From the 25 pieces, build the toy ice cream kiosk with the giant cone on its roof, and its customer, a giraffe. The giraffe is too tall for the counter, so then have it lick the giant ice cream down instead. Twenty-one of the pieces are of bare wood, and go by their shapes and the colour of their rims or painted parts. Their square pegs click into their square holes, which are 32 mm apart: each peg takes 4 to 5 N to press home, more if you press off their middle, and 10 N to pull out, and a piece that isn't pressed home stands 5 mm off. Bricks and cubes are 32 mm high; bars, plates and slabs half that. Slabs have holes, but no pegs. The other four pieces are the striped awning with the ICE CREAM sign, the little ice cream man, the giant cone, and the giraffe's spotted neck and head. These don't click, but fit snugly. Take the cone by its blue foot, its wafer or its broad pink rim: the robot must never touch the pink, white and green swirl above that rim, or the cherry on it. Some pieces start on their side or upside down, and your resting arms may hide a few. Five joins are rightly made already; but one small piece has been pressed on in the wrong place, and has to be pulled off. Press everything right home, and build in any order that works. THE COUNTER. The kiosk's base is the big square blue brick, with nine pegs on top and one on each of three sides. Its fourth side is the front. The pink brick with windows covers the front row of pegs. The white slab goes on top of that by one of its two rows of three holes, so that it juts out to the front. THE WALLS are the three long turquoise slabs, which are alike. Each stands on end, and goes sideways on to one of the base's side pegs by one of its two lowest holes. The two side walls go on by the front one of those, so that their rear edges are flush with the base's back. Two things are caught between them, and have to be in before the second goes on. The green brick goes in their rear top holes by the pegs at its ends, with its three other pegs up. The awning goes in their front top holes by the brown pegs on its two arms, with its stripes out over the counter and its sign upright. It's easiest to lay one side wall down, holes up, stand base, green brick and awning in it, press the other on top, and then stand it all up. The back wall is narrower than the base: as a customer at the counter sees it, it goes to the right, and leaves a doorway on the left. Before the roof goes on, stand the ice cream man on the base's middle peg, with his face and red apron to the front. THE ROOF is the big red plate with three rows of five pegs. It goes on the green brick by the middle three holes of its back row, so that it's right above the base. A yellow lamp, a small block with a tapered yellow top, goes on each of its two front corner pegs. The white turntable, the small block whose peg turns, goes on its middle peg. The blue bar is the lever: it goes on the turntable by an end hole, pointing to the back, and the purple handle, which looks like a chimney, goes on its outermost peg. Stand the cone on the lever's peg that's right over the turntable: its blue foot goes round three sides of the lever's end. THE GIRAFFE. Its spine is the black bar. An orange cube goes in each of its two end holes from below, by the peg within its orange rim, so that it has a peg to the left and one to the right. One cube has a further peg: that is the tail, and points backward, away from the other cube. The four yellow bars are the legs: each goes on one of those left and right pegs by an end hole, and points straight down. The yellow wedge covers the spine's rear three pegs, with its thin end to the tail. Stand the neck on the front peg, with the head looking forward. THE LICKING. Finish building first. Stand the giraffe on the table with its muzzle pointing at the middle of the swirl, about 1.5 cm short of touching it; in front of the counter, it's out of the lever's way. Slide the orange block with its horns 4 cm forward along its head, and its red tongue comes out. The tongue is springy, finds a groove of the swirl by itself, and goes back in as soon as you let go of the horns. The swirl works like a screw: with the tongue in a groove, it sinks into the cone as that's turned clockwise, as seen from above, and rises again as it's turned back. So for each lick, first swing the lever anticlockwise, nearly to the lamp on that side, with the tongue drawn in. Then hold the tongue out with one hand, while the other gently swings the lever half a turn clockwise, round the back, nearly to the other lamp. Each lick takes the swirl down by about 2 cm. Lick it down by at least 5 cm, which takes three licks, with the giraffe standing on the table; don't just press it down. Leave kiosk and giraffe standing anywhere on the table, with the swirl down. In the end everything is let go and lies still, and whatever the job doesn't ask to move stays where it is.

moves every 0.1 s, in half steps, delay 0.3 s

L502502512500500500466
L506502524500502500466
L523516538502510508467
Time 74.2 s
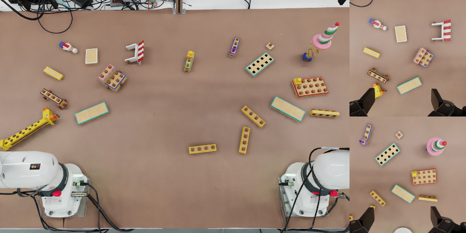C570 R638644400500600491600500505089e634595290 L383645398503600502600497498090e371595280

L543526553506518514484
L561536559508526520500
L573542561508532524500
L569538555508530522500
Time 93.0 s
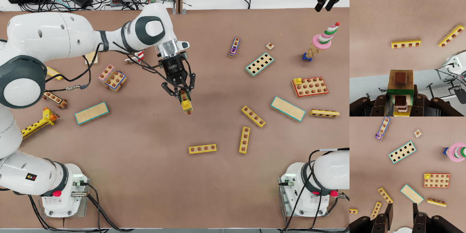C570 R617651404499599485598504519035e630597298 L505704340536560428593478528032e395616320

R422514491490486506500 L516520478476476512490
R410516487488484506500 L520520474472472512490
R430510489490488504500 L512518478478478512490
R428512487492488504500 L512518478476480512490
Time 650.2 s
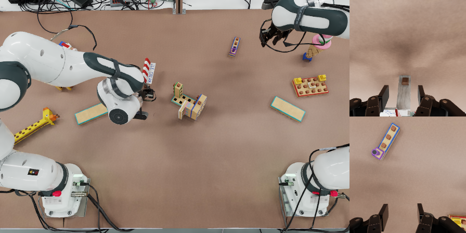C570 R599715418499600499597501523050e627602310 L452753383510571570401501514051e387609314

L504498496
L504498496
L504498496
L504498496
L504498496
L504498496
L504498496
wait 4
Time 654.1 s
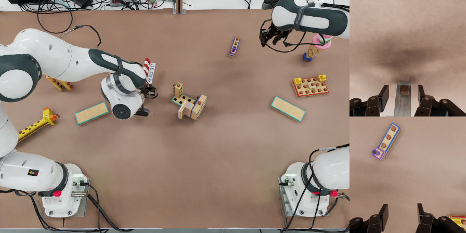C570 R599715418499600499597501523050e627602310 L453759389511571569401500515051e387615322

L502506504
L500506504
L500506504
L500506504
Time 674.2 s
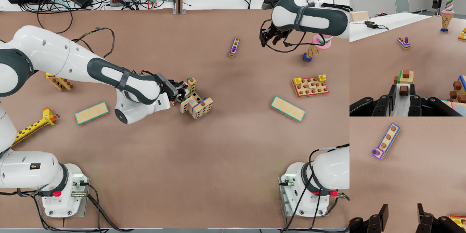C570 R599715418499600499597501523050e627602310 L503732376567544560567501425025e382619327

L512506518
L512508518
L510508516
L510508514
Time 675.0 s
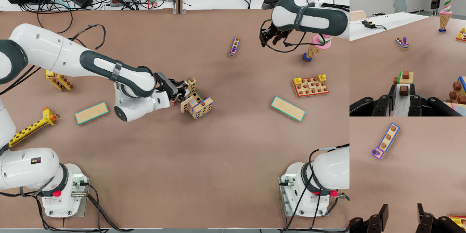C570 R599715418499600499597501523050e627602310 L504732376568544559566500425025e374626334

L506508514
L506508514
L506508514
L506508514
L506508514
L506508514
L506508514
L502508504500502502490
L496506498500500500490
L492506492
L494502492
L494496492e464526519
L494490494e464522517
L494486494
L494482498
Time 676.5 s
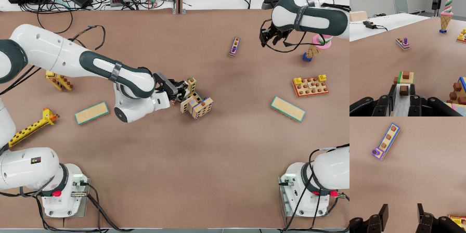C570 R599715418499600499597501523050e627602310 L504732376567543560567499425025e373627335

L496478500
L496478502
L498478504e472508506
L498480506e474508506
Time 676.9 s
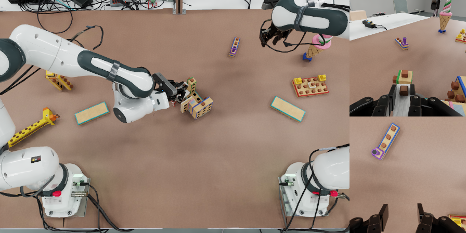C570 R599715418499600499597501523050e627602310 L503732375568544559566498425025e371628336

L496480506
L496482508
L496482508
L496482508
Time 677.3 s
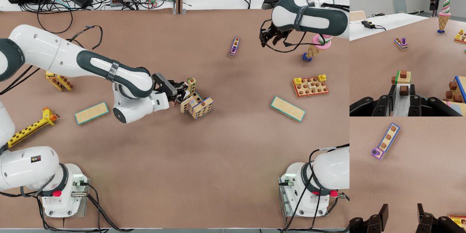C570 R599715418499600499597501523050e627602310 L504732375568544559566498425025e371628336

L496482508
L496482508
L494486506
L496494504
hold
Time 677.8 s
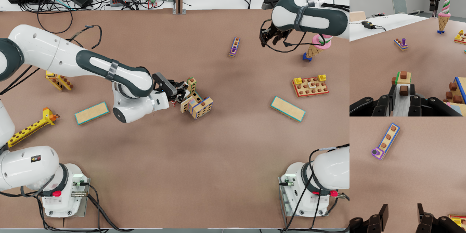C570 R599715418499600499597501523050e627602310 L504730375568543559566498425025e370628336

L500502496
L502502494
L502502496
hold
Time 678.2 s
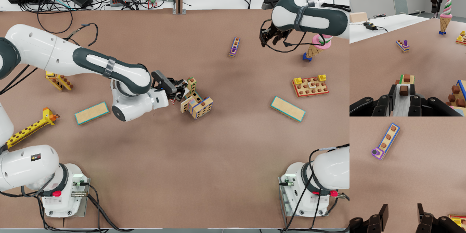C570 R599715418499600499597501523050e627602310 L503729376568543559566499425025e368629337

hold
L500494496500500504490
L502486498500498506490
L502486498506490510490
L500486502510484514490
L500490504516476524490
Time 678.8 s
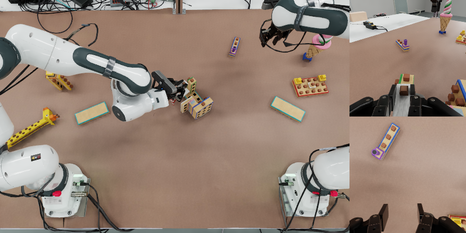C570 R599715418499600499597501523050e627602310 L503729376567545559567499425025e368629337

L502490502519470532490
L504484502521470538490
L504476506519470542490
L504470516515472542490
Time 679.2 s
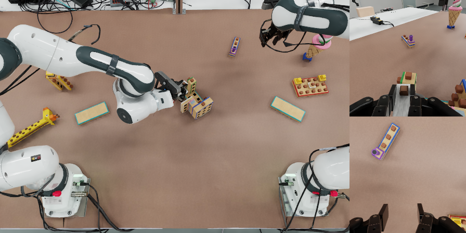C570 R599715418499600499597501523050e627602310 L503731376555551566574506433025e372628336

L504464526511472542490
L505464532503476542490
L505468532497478542490
L507470532491482538490
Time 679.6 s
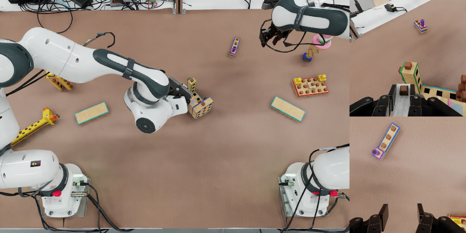C570 R599715418499600499597501523050e627602310 L502733373532561573579525444025e383625333

L510474530489484536490
L512480524483488532490
L514486520480490530490
L516492518476492526490
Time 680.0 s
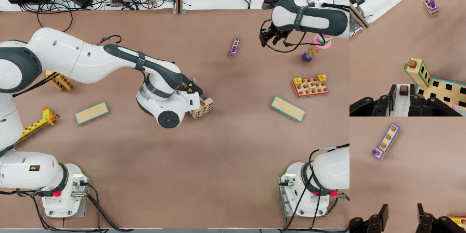C570 R599715418499600499597501523050e627602310 L501731374511571569577538449025e390624330

L518498516474492522490
L518500514472494520490
L520500512472496516490
L520496510470498514490
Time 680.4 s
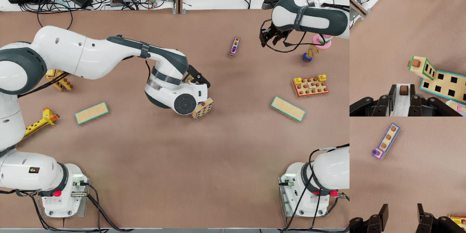C570 R599715418499600499597501523050e627602310 L501730375497581559573542446025e393627331

L520494508468500511490
L520492508468502507490
L520492506468502505490
L518494506466504501490
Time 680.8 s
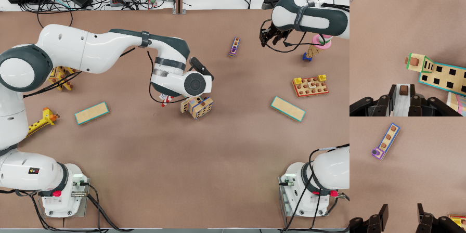C570 R599715418499600499597501523050e627602310 L501731376491589544569537438025e395631334

L516494506464504499490
L514496506464506495490e496532520
L512496508464506491490e492532520
L512496506466508487490
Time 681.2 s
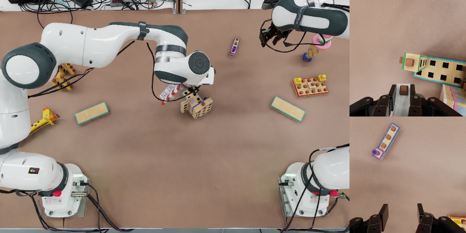C570 R599715418499600499597501523050e627602310 L502731376491596527566527430025e394636337

L518494506466508481490
L520494504466510475490
L522496502468510473490
L522498502472510470490
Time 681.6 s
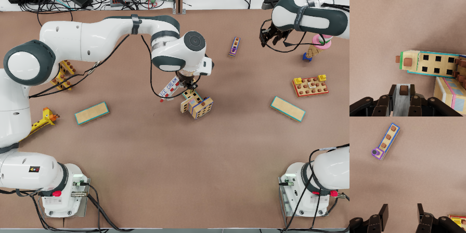C570 R599715418499600499597501523050e627602310 L502732376496600509563509423025e391640340

L522500500475510468490
L520502496479508468490
L518502490481508468490
L516502486485508468490
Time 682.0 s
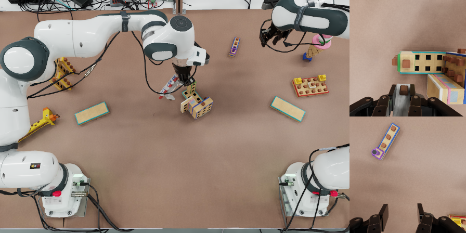C570 R599715418499600499597501523050e627602310 L503731378510599493558489419025e384646345

L516502484487508466490
L514502482491506468490
L512502480493506468490e444530509
L512502478494504470490
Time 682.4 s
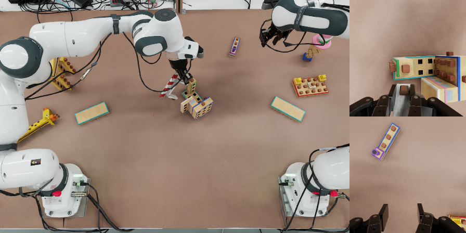C570 R599715418499600499597501523050e627602310 L504731379526595484551472418025e375652348

L510502478496504470490
L510502478498504472490
L510502478500502472490
L510504480502502472490
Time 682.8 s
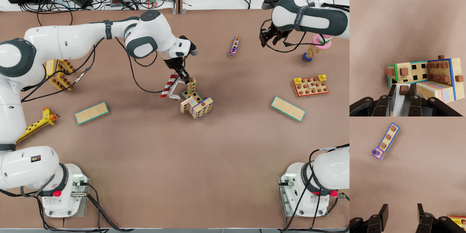C570 R599715418499600499597501523050e627602310 L505731380541589481543463418025e367657349

L510506480506502474490
L510508482508500476490
L510508480508500476490
L508510480510500478490
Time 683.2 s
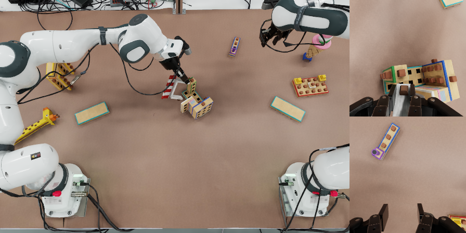C570 R599715418499600499597501523050e627602310 L505730380553582481537457418025e360661350

L508512482512498478490
L506516482512498480490
L506518480512496480490
L506518480512496482490e486502498
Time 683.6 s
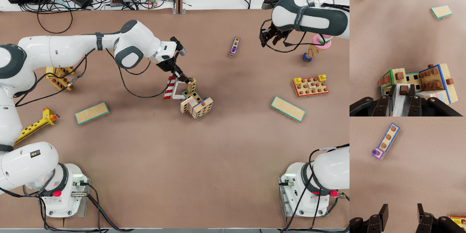C570 R599715418499600499597501523050e627602310 L506729380564576485532456416025e354665349

L506518478512494482490e490496498
L504518478514494486490
L502518480514492488490
L500516480514490490490
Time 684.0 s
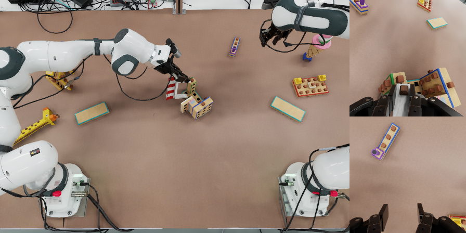C570 R599715418499600499597501523050e627602310 L507729380573568492529458414025e350668349

L498516482516490492490
L496516482516490494490
L496516484518490496490
L496516484518488498490
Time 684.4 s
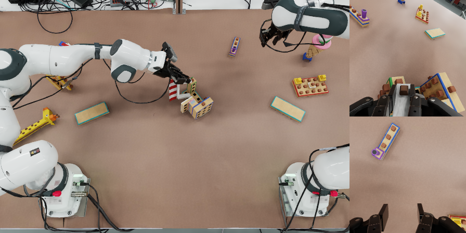C570 R599715418499600499597501523050e627602310 L508729380580560500528462412025e349668349

L500514488520488502490
L504512496520486502490
L508508502520486502490
L510508502520486500490
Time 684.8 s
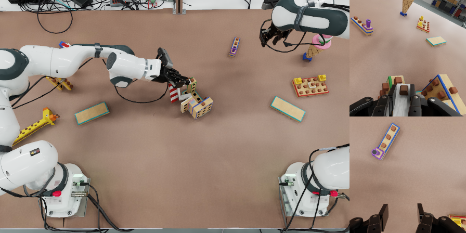C570 R599715418499600499597501523050e627602310 L506730378584554509531467411025e349668349

L510508502518484498490
L508512496516484496490
L506516490514484496490e484554498
L506514488514484496490e488542498
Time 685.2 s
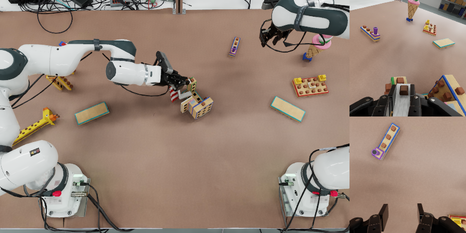C570 R599715418499600499597501523050e627602310 L507730380582552521537479410025e348670348

L506512486514482498490
L506510486516482500490
L508506484516482500490
L506506484510486500490e506496502
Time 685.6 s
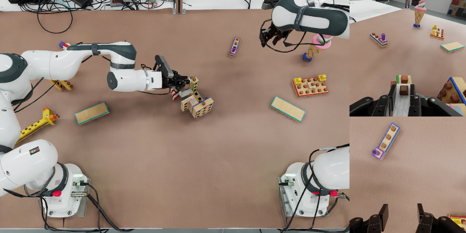C570 R599715418499600499597501523050e627602310 L507731381581549532544486411025e346676348

L506506484506492498490e506490502
L504506484
L504508486
L502508484
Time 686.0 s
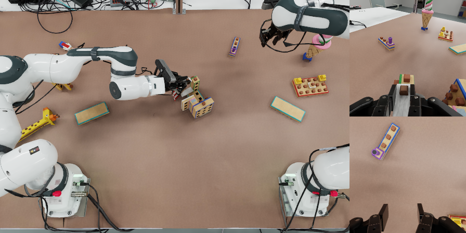C570 R599715418499600499597501523050e627602310 L507731381579547540550491414025e345678348

L502508484
L502508484
L502508484
L504510486506492502490
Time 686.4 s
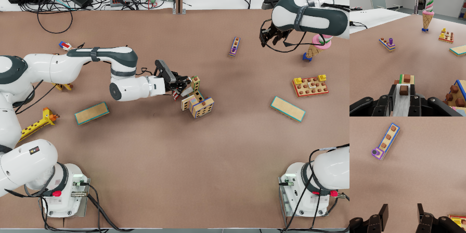C570 R599715418499600499597501523050e627602310 L507731381579546541550491414025e345678348

L502510486510488504490
L504510488512486506490e520462506
L506504488512486506490e524454506
L506502490510488506490
L506500492510490506490
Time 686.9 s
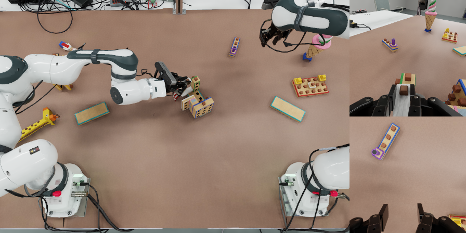C570 R599715418499600499597501523050e627602310 L507731381576545546554495416025e345678348

L504504494508494506490
L502508496506498504490e530434506
L502510498504500504490e528434506
L502514498504500504490
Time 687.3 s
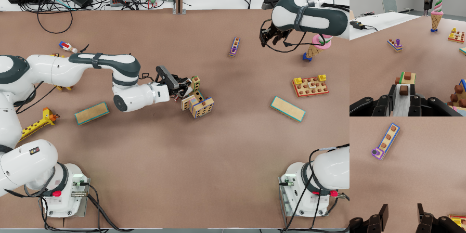C570 R599715418499600499597501523050e627602310 L507732380573545552559499419025e346678348

L502514498504500504490
L504514496504502504490
L504514496504502504490e526446504
L504514496504502504490e526448504
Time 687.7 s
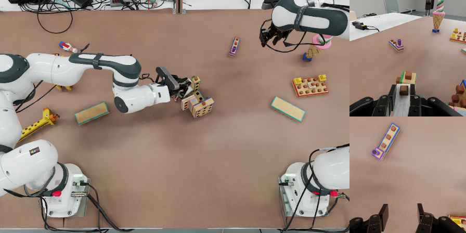C570 R599715418499600499597501523050e627602310 L507732380572544553560499420025e347676349

L504512496
L504510496
L504510496
L504510496
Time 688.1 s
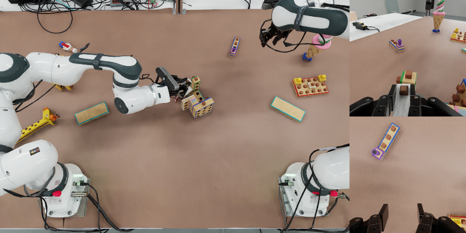C570 R599715418499600499597501523050e627602310 L507733380572544553560499420025e348675349

L504510496
L504508496
L504508498
L502508498
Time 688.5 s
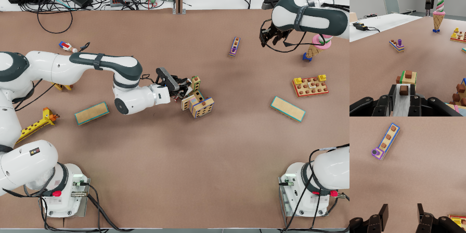C570 R599715418499600499597501523050e627602310 L507733380572544554560501420025e349672349

L502508500
L502508500
L500508500
L500508500
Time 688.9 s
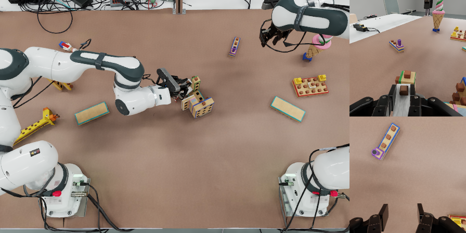C570 R599715418499600499597501523050e627602310 L508733380572544554559503420025e351668349

L500508500
L500508500
L500508500
L508508506492508506490
L514510508490514510490
L516510510490514514490
L520510510492516516490
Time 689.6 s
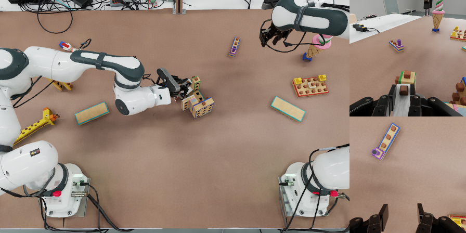C570 R599715418499600499597501523050e627602310 L508733380572544553559502419025e351667349

L522510508494516516490e534484505
L524510508494516516490e536482505
L520510508494514514490
L512514506496508510490
